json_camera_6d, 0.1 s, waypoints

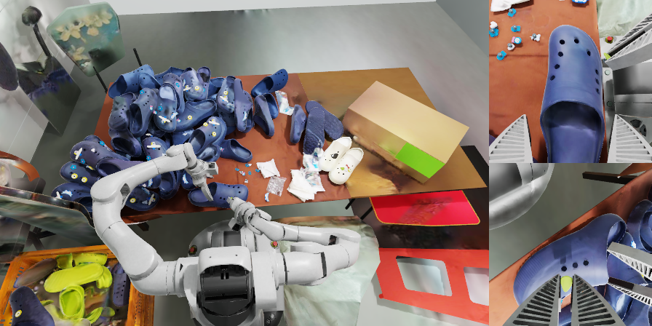R -68 188 1315, -37 -12 92, -79 -49 -38, 17. L -172 131 1349, 25 53 81, 6 83 -55, 119. Camera 1298, -1 -55 -84
{"right": {"position": [-0.068, 0.188, 1.315], "rotation": [-0.496, 0.865, -0.081, -0.787, -0.487, -0.380], "gripper": 0.017}, "left": {"position": [-0.172, 0.131, 1.349], "rotation": [0.967, -0.186, -0.174, 0.060, 0.830, -0.554], "gripper": 0.119}}

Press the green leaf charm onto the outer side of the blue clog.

{"right": {"position": [-0.069, 0.189, 1.315], "rotation": [-0.496, 0.865, -0.083, -0.786, -0.487, -0.380], "gripper": 0.003}, "left": {"position": [-0.171, 0.145, 1.364], "rotation": [0.965, -0.195, -0.174, 0.066, 0.826, -0.560], "gripper": 0.120}}
